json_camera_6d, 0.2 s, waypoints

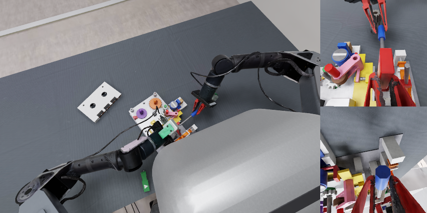R 164 24 715, -26 77 58, 60 60 -53, 14. L 57 86 645, 65 -33 68, 61 76 -22, 11. Camera 773, 0 -38 -93
{"right": {"position": [0.164, 0.024, 0.715], "rotation": [0.757, -0.210, 0.618, 0.598, 0.604, -0.527], "gripper": 0.014}, "left": {"position": [0.057, 0.086, 0.645], "rotation": [0.447, -0.559, -0.699, 0.610, 0.762, -0.219], "gripper": 0.011}}

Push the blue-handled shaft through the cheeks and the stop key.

{"right": {"position": [0.164, 0.024, 0.715], "rotation": [0.757, -0.210, 0.618, 0.598, 0.604, -0.527], "gripper": 0.000}, "left": {"position": [0.057, 0.088, 0.647], "rotation": [0.442, -0.561, -0.700, 0.612, 0.759, -0.222], "gripper": 0.000}}
